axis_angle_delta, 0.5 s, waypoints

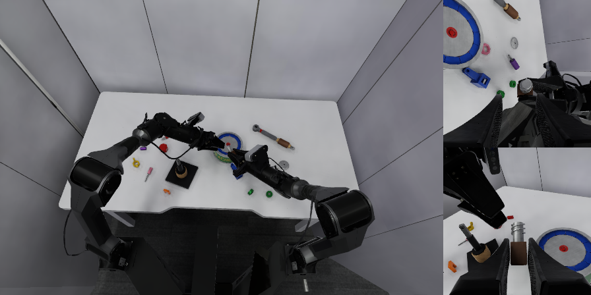R 319 -72 176, 62 74 -25, 70 -67 -24, 15. L 336 -17 200, 0 -82 -57, -21 -56 80, 32. Camera -89 -22 936, 50 -1 -87, 2 -100 2

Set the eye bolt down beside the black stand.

right position: 0.0 0.0 -0.1; gripper: 0.0
left position: 0.2 -0.5 0.6; rotation: -0.79 -0.61 0.06 1.5; gripper: 3.1
